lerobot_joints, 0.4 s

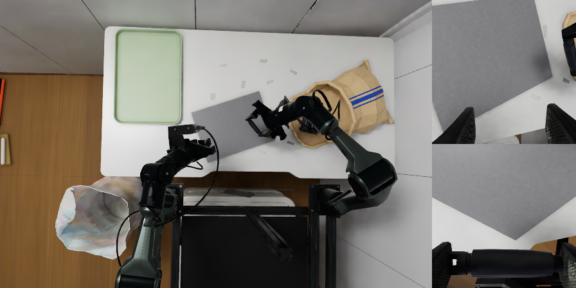R joints 31 111 -74 39 59 52, 265 -6 145, -17 53 -83, -69 -67 -28, 71. L joints -6 51 -33 -35 51 0, 198 182 233, 41 -50 -77, 4 -83 56, 45. Camera 160 190 1116, 4 -6 -100, 2 -100 6
{"right_j1.pos": 30.7, "right_j2.pos": 110.7, "right_j3.pos": -74.3, "right_j4.pos": 38.6, "right_j5.pos": 58.7, "right_j6.pos": 52.0, "right_grip.pos": 71, "left_j1.pos": -5.9, "left_j2.pos": 51.4, "left_j3.pos": -33.4, "left_j4.pos": -35.2, "left_j5.pos": 50.8, "left_j6.pos": 0.1, "left_grip.pos": 45}

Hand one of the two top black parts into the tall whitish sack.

{"right_j1.pos": 35.1, "right_j2.pos": 115.9, "right_j3.pos": -79.0, "right_j4.pos": 54.8, "right_j5.pos": 56.4, "right_j6.pos": 54.8, "right_grip.pos": 30, "left_j1.pos": -6.7, "left_j2.pos": 61.5, "left_j3.pos": -34.7, "left_j4.pos": -44.1, "left_j5.pos": 46.4, "left_j6.pos": 3.2, "left_grip.pos": 44}
